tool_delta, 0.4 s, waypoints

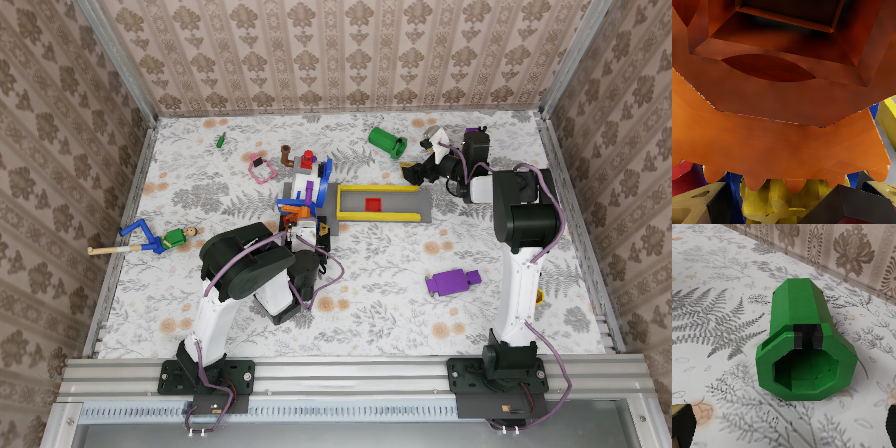R 177 893 703, -71 32 63, 66 0 75, 87. L -98 911 501, 3 18 98, 100 1 -4, 59. Camera 948, -3 87 49, 100 3 0

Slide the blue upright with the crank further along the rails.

R500500500500500500501 L500499500500500500443
